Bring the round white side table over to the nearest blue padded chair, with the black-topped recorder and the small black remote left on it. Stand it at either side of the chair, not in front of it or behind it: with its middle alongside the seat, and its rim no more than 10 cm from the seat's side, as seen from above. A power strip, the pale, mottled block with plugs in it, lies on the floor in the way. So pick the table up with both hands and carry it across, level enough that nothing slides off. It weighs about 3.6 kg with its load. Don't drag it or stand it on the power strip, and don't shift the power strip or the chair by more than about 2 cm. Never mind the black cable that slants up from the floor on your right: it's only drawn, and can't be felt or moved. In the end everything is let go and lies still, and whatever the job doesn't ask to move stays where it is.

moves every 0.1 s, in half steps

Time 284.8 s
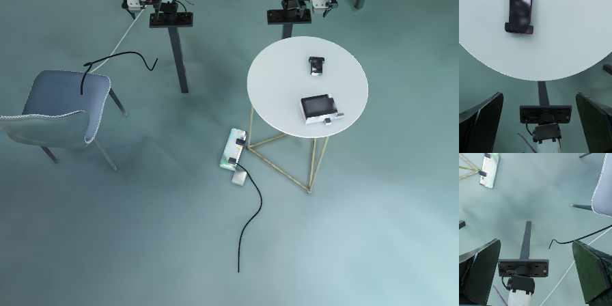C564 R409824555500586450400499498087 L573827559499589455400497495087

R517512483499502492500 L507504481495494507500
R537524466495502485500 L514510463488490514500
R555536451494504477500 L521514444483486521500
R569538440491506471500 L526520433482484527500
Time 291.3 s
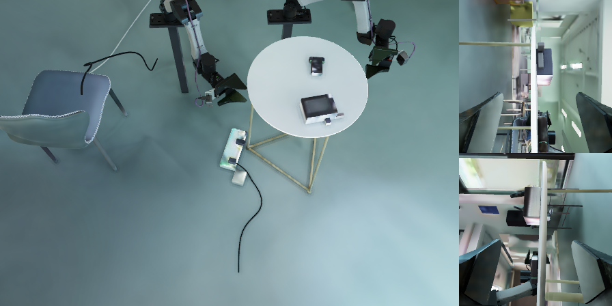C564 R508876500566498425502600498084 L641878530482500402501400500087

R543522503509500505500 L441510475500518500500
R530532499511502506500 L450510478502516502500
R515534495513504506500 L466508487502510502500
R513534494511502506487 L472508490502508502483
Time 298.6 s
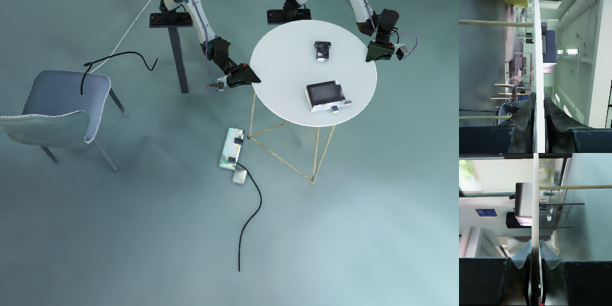C564 R520855500565504424498600504007 L631856525470501404506400498008

R495402505464500478494 L500502500497502492494
R493402505464500476494 L500502500497502492494
R493402505464500476494 L500500500497502492494
R493404505464500476494 L498502500497502494494
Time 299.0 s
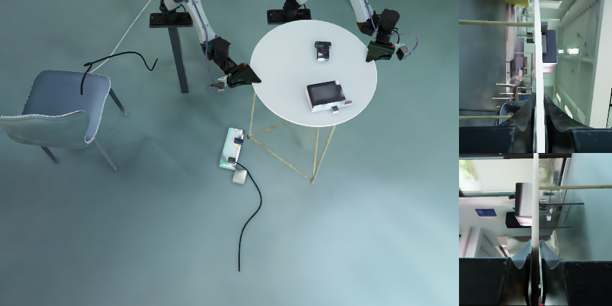C564 R520855499565505424498600504007 L631856525470501405505400498007

R493404507464500476494 L500502500
R493406507464500476494
R493406507464500476494
R475408508466500479494 L483498497
R459412511470502481494 L467492495497504496494
R442408518469502481494 L446488493497506496494
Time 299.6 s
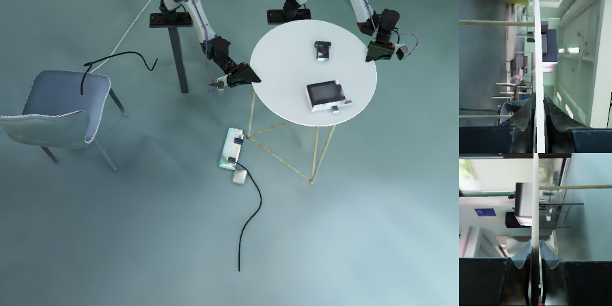C564 R519854500565505424497600504007 L630856525469501405504400498007

R425408522469502481494 L428484492497506496494
R405416526470504481494 L410484492497506496494
R397424527470504481494 L401490492497504496495
R415434526470504481494 L418498493
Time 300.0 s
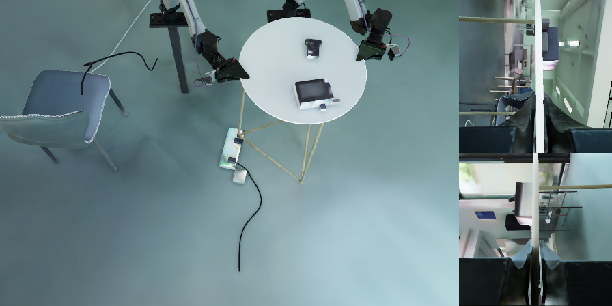C564 R506849501563505423496600504007 L618852523464501407505400497007

R417442528469504481494 L420506493497500494494
R415448528469504481494 L420510493497500494494
R408452531469506481494 L414510494497500494495
R404452532469506481494 L407508491495500493495
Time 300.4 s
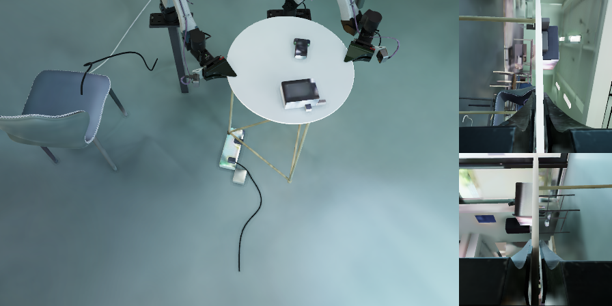C564 R494849503561506421496600505007 L606852522461502408506400496007

R402452530467506483494 L405504489492500491494
R404452530467504483494 L407500491490500491495
R406454530467504485494 L408498493488500490495
R408458531467504485494 L408496493486500488495
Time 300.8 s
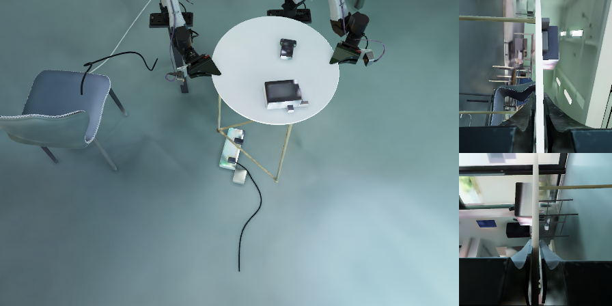C564 R478848504558507419496600506007 L591852520458502409505400495007

R410460533467504487494 L410494494486500488495
R410464533468504489494 L410492494484500486494
R410466533468504489494 L410490494482500487495
R412470533470504491494 L412488496480500487495
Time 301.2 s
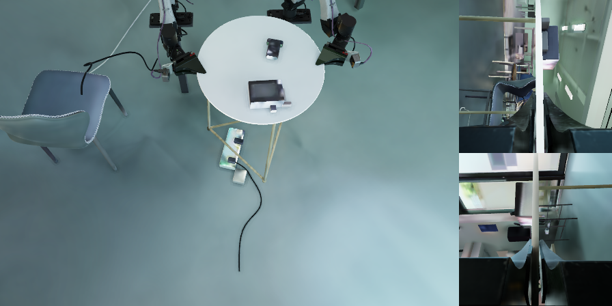C564 R464848507555507417497600506007 L577851518454503411505400495007

R412474531470504493494 L412486496477500485494
R412478531472504492494 L411484498475500486494
R414480530473504494494 L413480498471498486494
R414484532475504494494 L413476498469498487495
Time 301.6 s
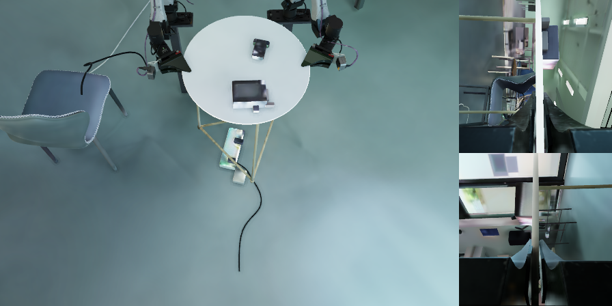C564 R449848509552507415497600506007 L562850516451503413504400494007

R414488532477504496494 L413472498467498487494
R416490532477504496494 L415468500466498487495
R418494530479504495494 L415464500464498488494
R418500530483504497494 L415460502462498490495
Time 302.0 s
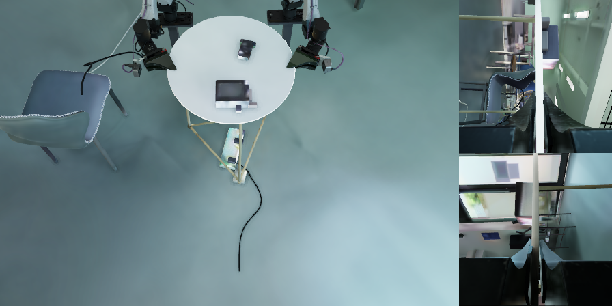C564 R434848511549506413498600505007 L548850514448502415504400495007

R420504529485504496494 L417456501460498490495
R418508532487504496494 L415454502458498493494
R418514532489506496494 L415450502458498493494
R420518529493506495494 L417448501457498495495
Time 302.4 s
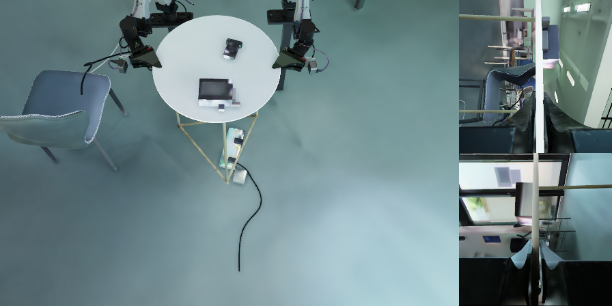C564 R419847514546505412498600504007 L533849513445501416504400496007

R421522527495506493494 L417444499455498495495
R419526523497506492494 L416440495455498497495
R420528519499506492494 L418436491453498500495
R415530514499506492494 L415434488454498501495
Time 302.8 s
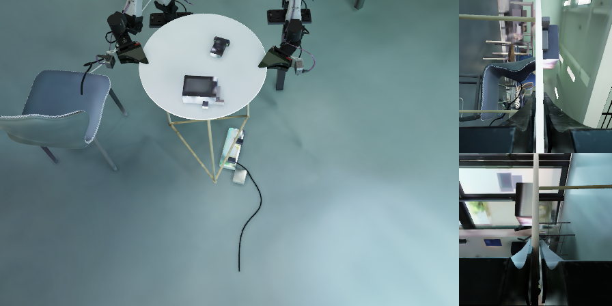C564 R406846518543503410498600503007 L520848514442500418504400497007

R414532508500506490494 L412432482452498502495
R413538502502506489494 L413434478452498504495
R411550500504506489494 L409442476454498505495
R409566499506506489494 L409450476457498507494
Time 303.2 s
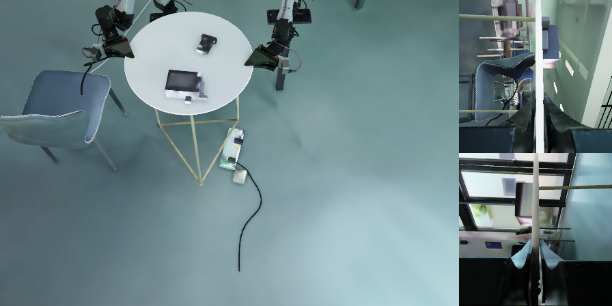C564 R392841521540500408497600499007 L506844513439496421504400501007

R411578500510506488494 L411456478459498507494
R409584501510506486494 L410460480461498508494
R407586501512506486494 L408458483459498511495
R419586499512504486494 L420456483459496511494
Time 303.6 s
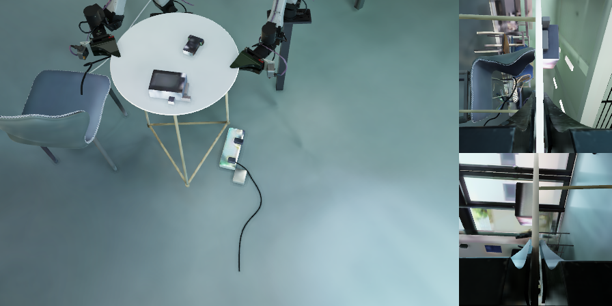C564 R378842523537499407497600498007 L491845511437496423505400502007

R419588501512504486494 L420454485460496513494
R417592501512506484494 L420452485460496515494
R417612499513506482494 L426464482458496515494
R425630498513506482494 L432478483458494517494
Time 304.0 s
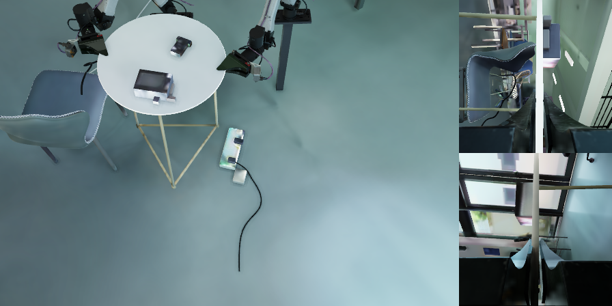C564 R366842525535498406495600496007 L478847510434495425505400502007

R443644499513504482494 L447488488458494517494
R455648499513504480494 L462490492458492517494
R469650499515504479494 L478490491457490519494
R477650496513504480493 L489488492455488520494
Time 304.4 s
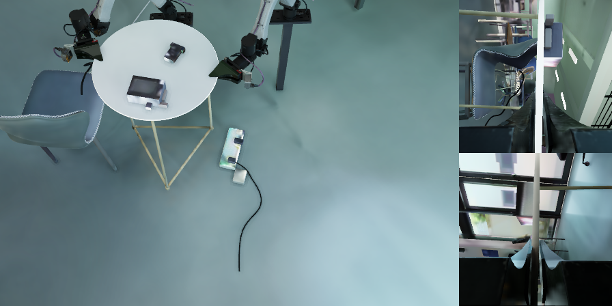C564 R359852526534499406495600497007 L471857509432499427504400498007

R487648496513504480493 L497488492453488522494
R491650497513504480493 L503488495451488520494
R496648501513504480493 L506484497451488520494
R498644502513504480493 L508480499451488520494
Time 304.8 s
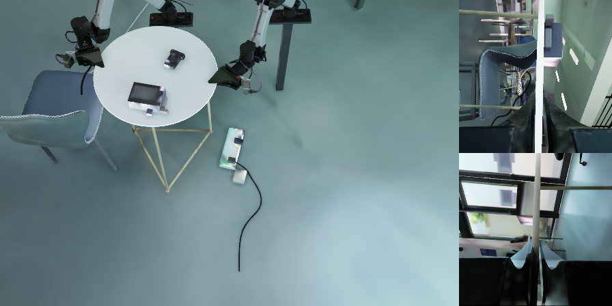C564 R358862525534499406494600496007 L470867508432499427504400498007

R498638502513504480493 L510474498451488520494
R501632504513504480493 L510470500449488521494
R503628504513504480493 L510466500449488521494
R505624505513506480493 L512464502449488521494
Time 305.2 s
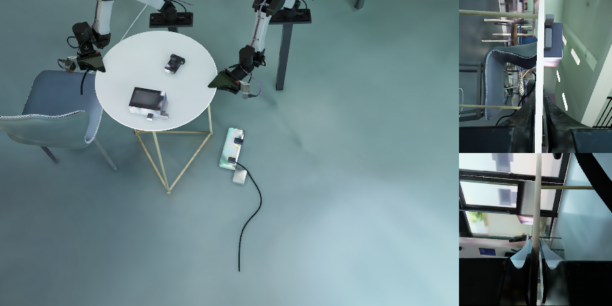C564 R357869524535498406494600496007 L470874508432500427503400497007

R505620507513506480493 L514462502451488520494
R506618509515506477493 L515460504453488520494
R508612509515506479493 L512476500458488517494
R510608509513506480493 L512494498463488512494
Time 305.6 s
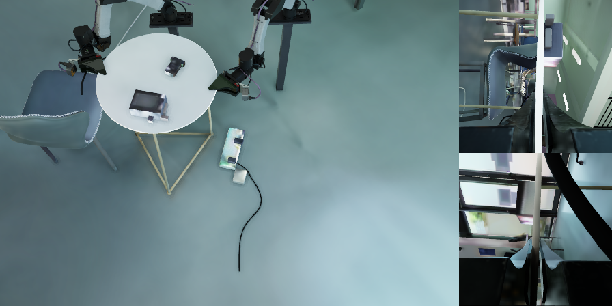C564 R357872524535499406494600496007 L469877508432500427503400497007

R510604509513506480493 L512510496469488509494
R510602509513506478493 L512520496476488504494
R510600511515506477493 L512528496480488501494
R510596511515506477493 L512528496482488501494
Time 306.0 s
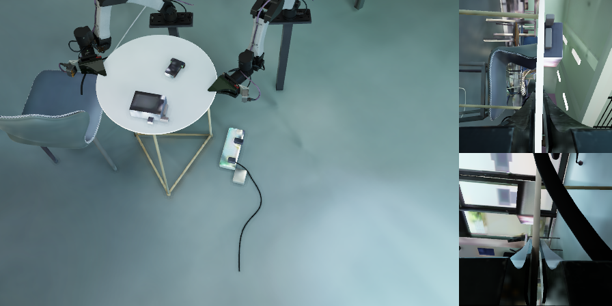C564 R357874524535498406494600496007 L469879507432500427503400497008

R510592511515506477493 L511534494486488498494
R512592510515506477493 L512542496488488498494
R512592510515506477493 L512548496491488495494
R512590512515504477493 L512554496493488495494
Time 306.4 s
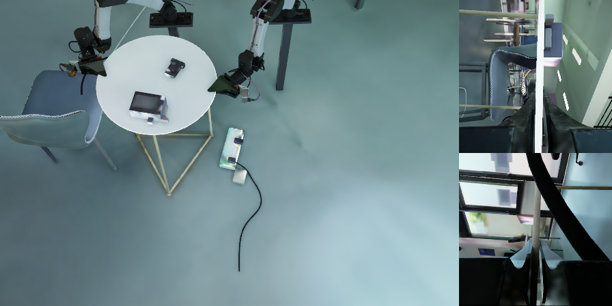C564 R357875524534498406495600496008 L469880507432500427503400497007

R514582512513504480493 L513558496495488495494
R514576510513504482493 L513564496497488492494
R516564510512502484493 L516570497499488492494
R515546506508502489493 L516566497499488494494
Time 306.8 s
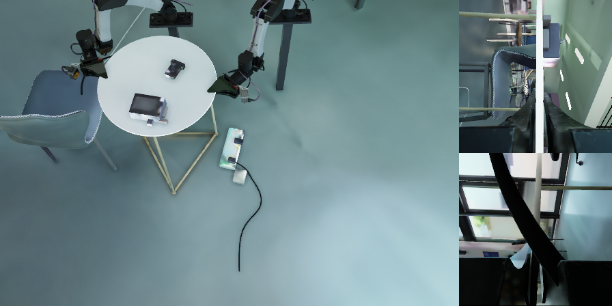C564 R356880525533499406499600498008 L468880507431501427501400497007

R513542504509500490493 L514566500499488496494
R513542504509500490493 L514566500499488496494
R513542504509500490493 L514566500499488496494
R513542504508500489493 L514566500499488496494
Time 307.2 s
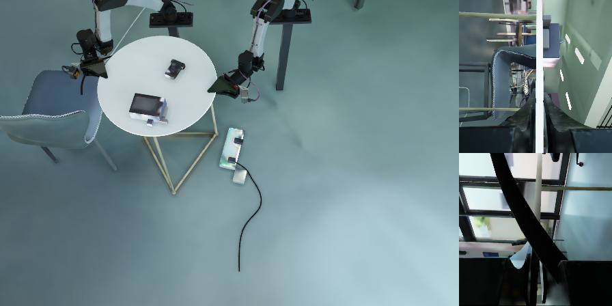C564 R357880525532498405498600498008 L469880507431501427501400497007

R513540504511500490493 L514566500499488496494
R513540504511498490492 L514566500499488496494
R513540504511498490492 L512564502499488494495
R513540504511498490492 L512564500503490493494
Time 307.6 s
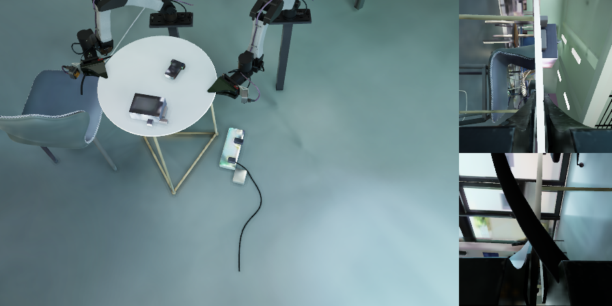C564 R357880525532498405498600497008 L469880507432497426504400500007

R513540504511498490492 L512564500505490491494
R513540504511498490492 L512562500506492489494
R513540504511498490492 L512562500510494488494
R513540504511498490492 L512562500510494486494
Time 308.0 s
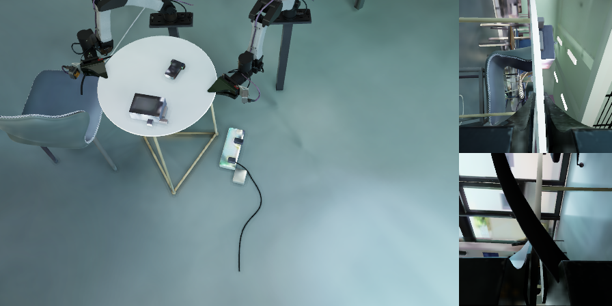C564 R357880525532498405498600497008 L469880507433494426506400503008

R513540504511498490492 L510560500510494486493
R513540504511498490492 L510560500510496486493
R511540504511498490492 L510560500512496486493
R511540504511498490492 L510560500512496486493
R501524504511498490518 L500536502512498486519
